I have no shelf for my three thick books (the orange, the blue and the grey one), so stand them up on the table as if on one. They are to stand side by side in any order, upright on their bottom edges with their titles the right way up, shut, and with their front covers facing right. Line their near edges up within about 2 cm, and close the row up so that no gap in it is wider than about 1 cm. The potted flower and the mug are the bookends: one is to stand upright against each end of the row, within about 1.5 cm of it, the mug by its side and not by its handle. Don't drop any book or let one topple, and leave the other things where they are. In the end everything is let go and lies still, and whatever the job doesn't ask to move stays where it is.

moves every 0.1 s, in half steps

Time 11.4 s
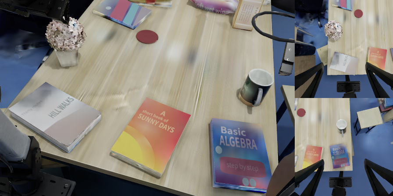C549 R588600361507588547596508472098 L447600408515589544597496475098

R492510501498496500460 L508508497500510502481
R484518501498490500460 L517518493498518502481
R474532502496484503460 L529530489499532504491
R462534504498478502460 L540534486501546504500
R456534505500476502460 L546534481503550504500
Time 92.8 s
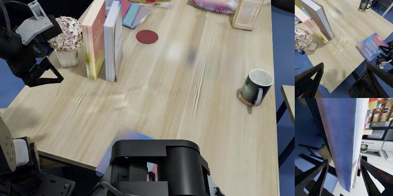C549 R513677334543548576525413541078 L457615382553578534558497418098

R517484534499494496500
R511472519500494498460
R510460513500496498460
R507452509500498500460
R509460505499502504460
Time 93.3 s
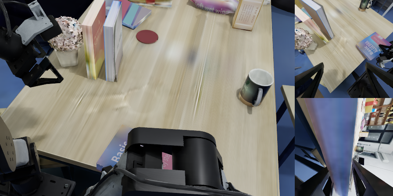C549 R514670337541545579520411540038 L456615382553578534558497419098

R509462503497504505461
R508466501495504505465
R508466497493506507467
R505468493489506508470
R505472495491506507470
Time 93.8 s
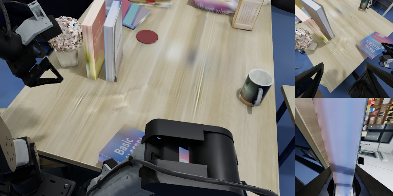C549 R515664338542546578521411541031 L456615382553578534558497419098

R502472498495502505470
R500454502
R498432502
R495398505503498508490
R486372512508496513490
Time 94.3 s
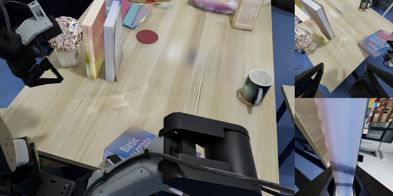C549 R518656335548549573519413546030 L456615382553578534558497419098

R480398515511492517490
R482438517513492516490
R488464516511492508490
R490468516511492506490
R490468516513492506490
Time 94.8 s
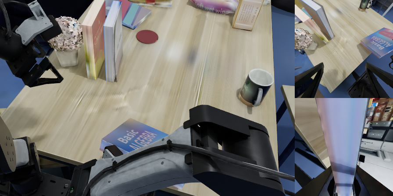C549 R516649335546551573522414546030 L456615382553578535558497419098

R490468516513490506490
R488470516511490506490
R488474514511492506490
R492482511509494503490
R495492509506496501490
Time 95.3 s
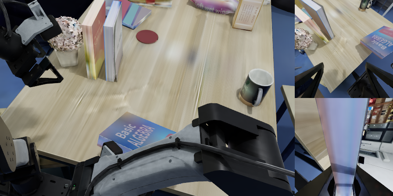C549 R515646337542549577522413543030 L456615382553578535558497419098

R499496504
hold
hold
hold
hold
R501502508499504504490
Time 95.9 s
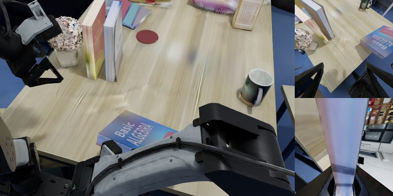C549 R515645338541548578522412542030 L456615382553578535558497419098

R502504514499504508490
R494496539506502515490
R487486561515500518490
R488480575519500519490
R488476579523498519490
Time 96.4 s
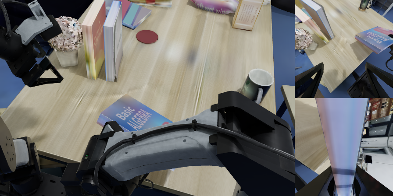C549 R512645348536551578543416535030 L456615382553578535558497419098

R488476577523500519490
R494476576525500514490
R498480575525504514490
R499482573523504515490
R497482573521506519490
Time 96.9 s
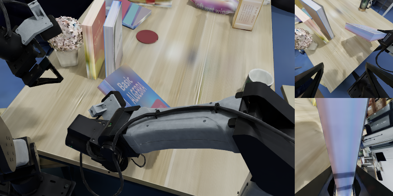C549 R508642365529547583565427519030 L456615382553578535558497419098

R497482571521506519490
R495484572520504521490
R493488572518502525490
R490490575517500528490
R484496575515496528490
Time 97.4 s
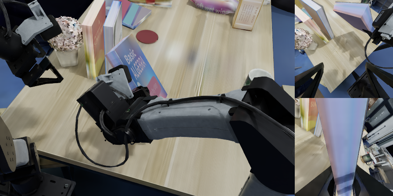C549 R505637383522539590584446503030 L456615382553578535558497419098

R476502577515492530490
R470514578513488528490
R464528579512482526490
R458530580512478526490
R461530551504478515490
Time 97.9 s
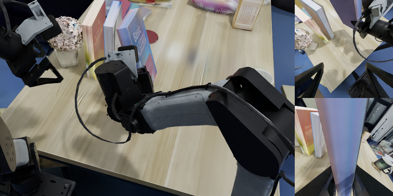C549 R503634400516527595595469493030 L456615382553578535558497419098

R456524554507474517490
R446512567517472528490
R450508556514474524490
R447508563515474520490
R437494577523472529490
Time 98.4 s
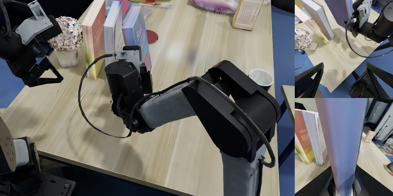C549 R502638410510520597598481493030 L456615382553578535558497419098

R434482571522472527490
R435482575524472527490
R432480582529472528490
R432480571524472525490
R436488567522474521490
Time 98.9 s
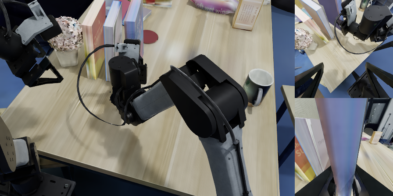C549 R499640424508510599600495493030 L456615382553578535558497419098

R434490567524476521490
R434498567524476521490
R441510560521476515490
R449514547516476512490
R453510536513474508490
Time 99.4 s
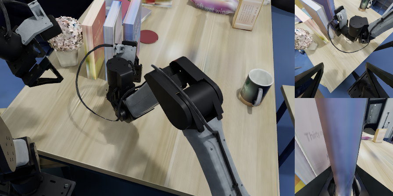C549 R497648434510505599600500490030 L456615382553578535558497419098

R455504525511474506490
R453500522511474506490
R452504516509472505490
R451512512505472503490
R453514509504472501490
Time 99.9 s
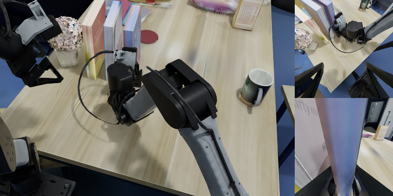C549 R497655435509507599600498491030 L456615382553578535558497419098

R455514507502474502490
R456512505505474503517
R456510505505474503517
R456512503502474502514
R457526497498474498500
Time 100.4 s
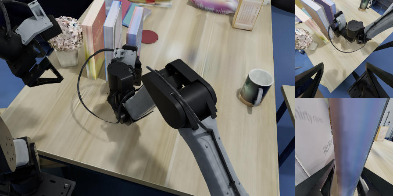C549 R497652435509505599600500491045 L456615382553578535558497419098

R454528481498474498500
R452528465498472498500
R455528446497474496500
R451526435495474495500
R448514437497474496500
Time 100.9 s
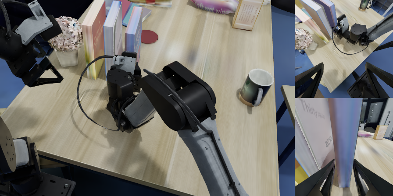C549 R496654429508505600600500492045 L456615382553578535558497419098

R451506449498476498500
R459510456498476498500
R462514464498476498500
R460516468498476498500
R459514470497476496500
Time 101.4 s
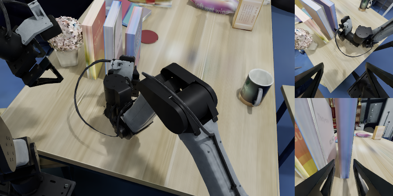C549 R495653424509505599600500491045 L456615382553578535558497419098

R459510468498476498500
R459508468498476498500
R459508470498474498500
R460512476498474498500
R460516480497474496500
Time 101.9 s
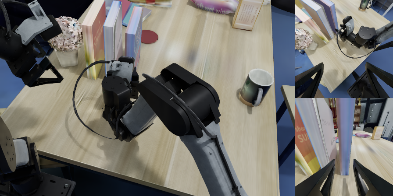C549 R495651421509505599600501491045 L456615382553578535558497419098

R461518484497474496500
R461520484497474496500
R459518484497474496500
R459518484497474496500
R462516488497476496500
R467512495498478498500
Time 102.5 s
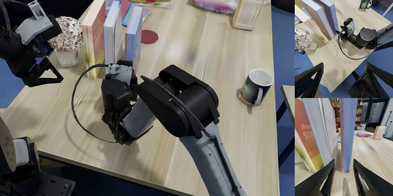C549 R493652419505505600600500495045 L456615382553578535558497419098

R473510498500482498500
R478508499500486498500
R486508500497490496500
R492510499497494496500
R496510501
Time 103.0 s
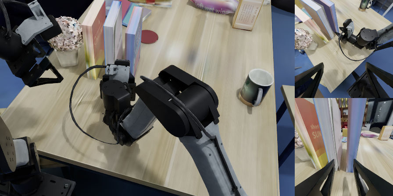C549 R489652418498505600600501502045 L456615382553578535558497419098

R500508500
R502508500
R502508500
R502508500
R502508500
R502506500
R502506500
R502506500
R500506500
R500504500
R500504500
R500504500
R523512502495498493540
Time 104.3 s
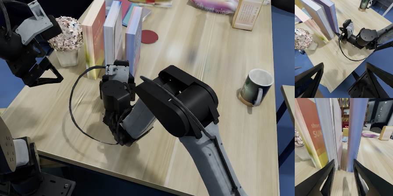C549 R489653418497506600600500503056 L456615382553578535558497419098

R545520503492494485540
R567524502486488478530
R582512507486484476513
R570488509491484483506
R562468506496482488500
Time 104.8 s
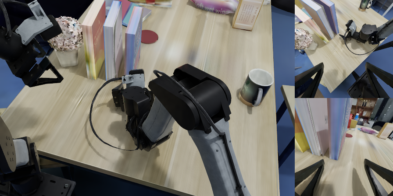C549 R504665417495520598598484509097 L456615382553578535558497419098

R561468504494482489500
R567474502494484489500
R572466507497486492500
R574464509497486492500
R572458509497486494500
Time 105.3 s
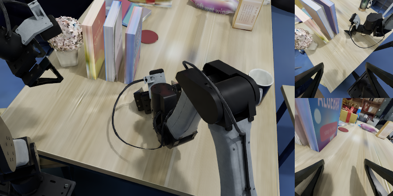C549 R521667416491531595596476516097 L456615382553578535558497419098

R571450515502486498500
R568442520504488501500
R571442523504488501500
R571436523507490503500
R569430526509492505500
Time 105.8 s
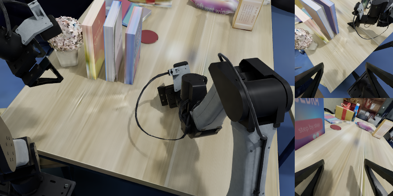C549 R538663419490535593595476520097 L456615382553578535558497419098

R567428526511492504500
R567424528513492504500
R568416532515494504500
R566408536517494505500
R568402536519494505500
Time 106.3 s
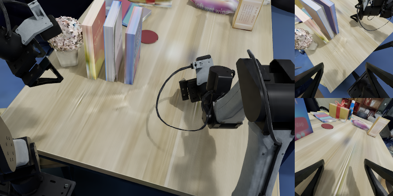C549 R554659422490537592596478520097 L456615382553578535558497419098

R572402533519492505500
R571404527519492503500
R572408521519492503500
R575408514517490503500
R575412512517490503500
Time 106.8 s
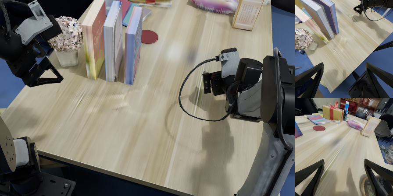C549 R570654424488537592596482520097 L456615382553578535558497419098

R576414504516488501500
R576420496514486502500
R578422492514486500500
R576430482512486502500
R571438473512484502500
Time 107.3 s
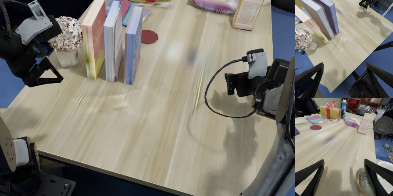C549 R586652420482539590596488524097 L456615382553578535558497419098

R566444467511482502500
R561454462511484504500
R553458461511484504500
R545466463509486505500
R537470468507488505500
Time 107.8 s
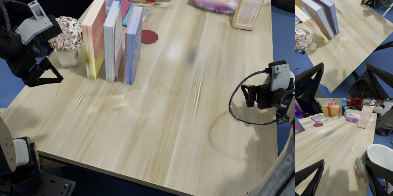C549 R596655410473541587595498530097 L456615382553578535558497419098

R528462483510492500500
R522464488510494498500
R522470486510494500500
R524474484508496501500
R518478485507496503500
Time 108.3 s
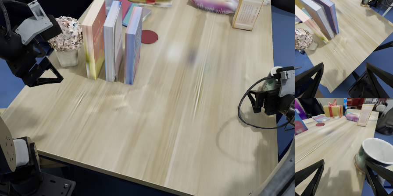C549 R599655406470541586595502532097 L456615382553578535558497419098

R514482488506496501500
R514482488506496501500
R514486486505496503500
R514490486
R512490488
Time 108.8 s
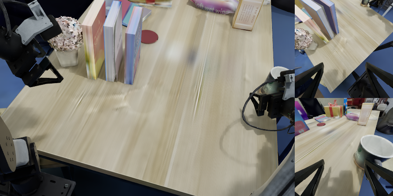C549 R601656403468540586594503533097 L456615382553578535558497419098

R511490490
R509490493
R507490495
R505492495
R507492495
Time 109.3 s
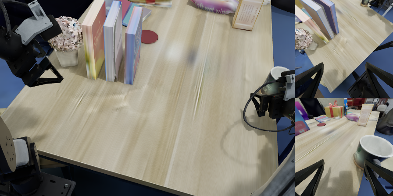C549 R601655403468539586594503534097 L456615382553578535558497419098

R505492495
R505492495
R504494497
R502494500
R500496500
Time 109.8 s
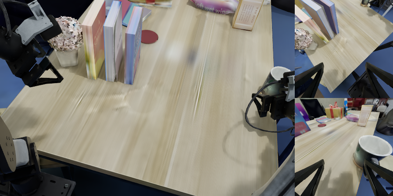C549 R602655402467538586594504534097 L456615382553578535558497419098

R500496500
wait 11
R493494493500500500500
R483490484
R483480468
R487468457
R509462452498498498500
R525460454
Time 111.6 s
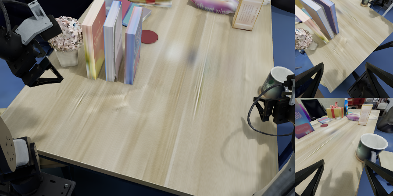C549 R600652394467541585594508533097 L456615382553578535558497419098

R543458467501494494500
R558446483504492487500
R568444497508490485500
R574452505507488483500
R575472516506488485500
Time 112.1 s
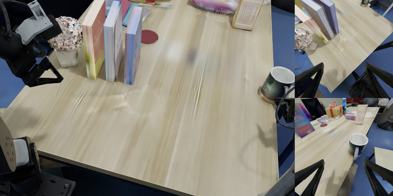C549 R612644388466544583594508534097 L456615382553578535558497419098

R573492525502490488500
R562506537500490490500
R553512542501492492500
R538514536499494494500
R522518535
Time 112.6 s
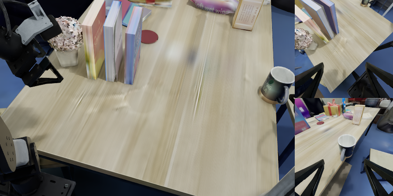C549 R623645394464546582592504538097 L456615382553578535558497419098

R512520535498496498500
R512522535
R508522535496496499500
R505518532
R502518528
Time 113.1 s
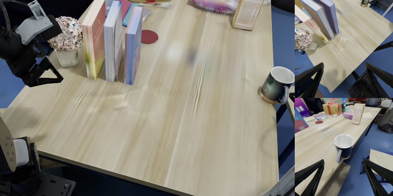C549 R625647397463546581592504539097 L456615382553578535558497419098

R498520527
R498522529
R499522531
R500520524
R501516520
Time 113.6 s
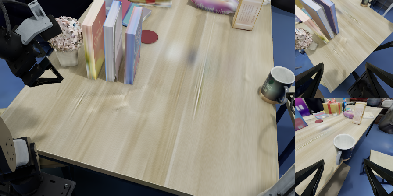C549 R624649399463546580591503540098 L456615382553578535558497419098

R503512518
R503512518
R503510518
R500510512
R501506506
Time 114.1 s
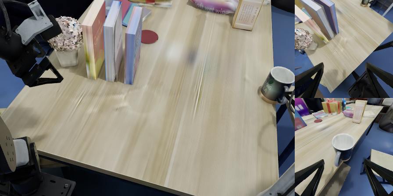C549 R624650401463547580592504540098 L456615382553578535558497419098

hold
hold
hold
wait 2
R491510520
R482520539
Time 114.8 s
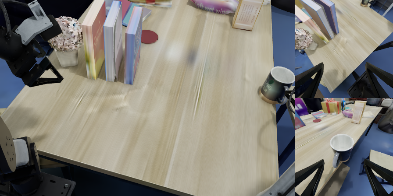C549 R625651404464547581592502540098 L456615382553578535558497419098

R472532551
R468538552495502505500
R472542553493504507500
R474544555493504507500
R485534535493504507500
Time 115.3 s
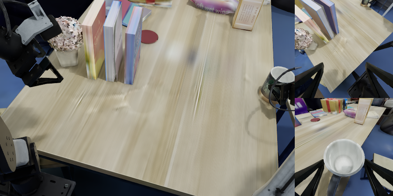C549 R618658416462547580591502542098 L456615382553578535558497419098

R492524524495504505500
R499512518
R501508516
R498508511
R499508506498502500471
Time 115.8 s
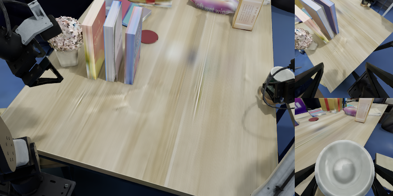C549 R617660420462547580591504541090 L456615382553578535558497419098

R501504504498502500471
R500502502498502500487
R502500500498502500491
R502488500500502500491
R502476500500502500491
R502452500
R500426500
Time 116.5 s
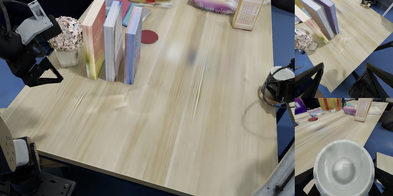C549 R617660420462549579592506540079 L456615382553578535558497419098

R500428500
R500430502507500495490
R501432504509498494490
R501432504509498494490
R501432504511498494490
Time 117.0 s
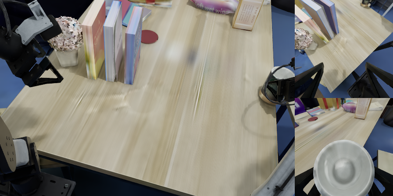C549 R617660419462551577592510539079 L456615382553578535558497419098

R501432504513498492490
R501434504513498494490
R499442504511498494490
R498464502508498497490
R498488500
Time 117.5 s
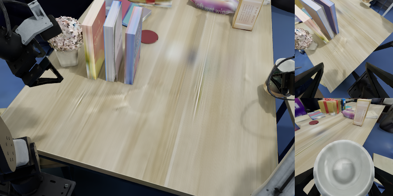C549 R617651420464549580592504539079 L456615382553578535558497419098

hold
R498504500
R500504500
R500504500
R500506500
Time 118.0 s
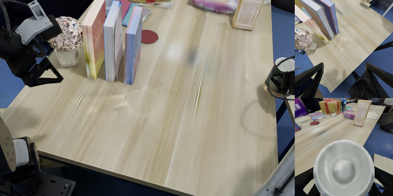C549 R617651420464548580592504540079 L456615382553578535558497419098

R500506500
R500506500
R500506500
R500506500
R500506500
R500504500
R500506500
R500506500
R500506500
R500506500
R482506503498494502490
R464506506498490502490
R437506512500480502490
R415506513500474502490
R405506513500470500490
R403508511500470500490
